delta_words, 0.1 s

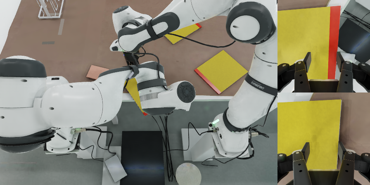R -24 901 527, 17 91 -37, -50 41 76, 55. L 72 900 382, -20 94 29, 49 35 -80, 55. Camera 926, -2 90 43, 100 2 0

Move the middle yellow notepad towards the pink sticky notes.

R right 15 down 12 near 9 tipaway 1 ccw 1 tipright 3 open 1 L left 9 down 16 away 29 tipaway 4 ccw 1 tipleft 2 close 1
